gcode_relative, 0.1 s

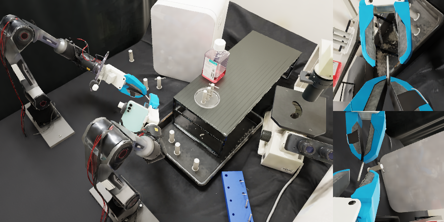R 315 -44 123, 61 75 -27, 53 -13 84, 33. L 320 -2 125, 33 -88 -35, -52 13 -84, 3. Camera -108 -562 904, 44 44 -79, 71 -71 0

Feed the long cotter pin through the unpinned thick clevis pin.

T1 G91 G1 X-1.7 Y-3.4 Z-0.4 A0.7 B0.9 C-0.3 S34.0
T2 G91 G1 X0.0 Y0.0 Z0.0 A0.0 B0.0 C0.0 S0.0
